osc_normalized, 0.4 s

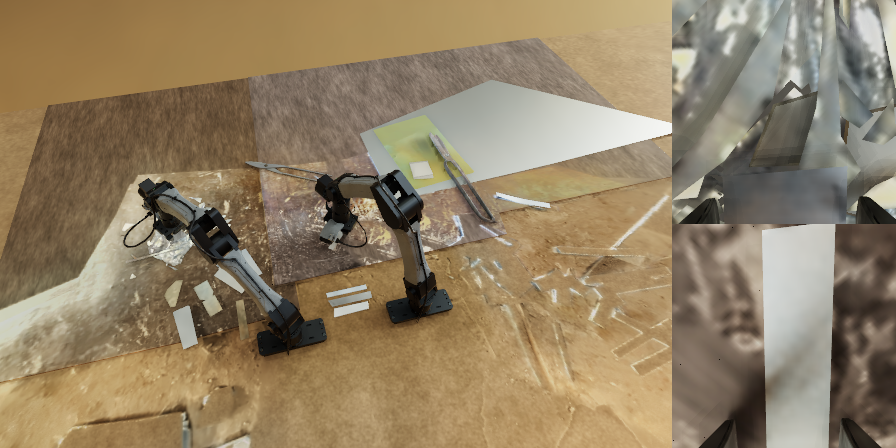R 327 -33 13, 0 0 -100, 66 75 0, 38. L 448 520 34, 17 13 -98, 63 -77 0, 50. Camera -450 184 1130, 58 -15 -80, -24 -97 0

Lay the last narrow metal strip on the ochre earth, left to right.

[0.002, -0.002, 0.000, -0.001, 0.001, 0.000, 0.51, 0.002, 0.003, 0.006, 0.003, 0.001, 0.000, -0.16]
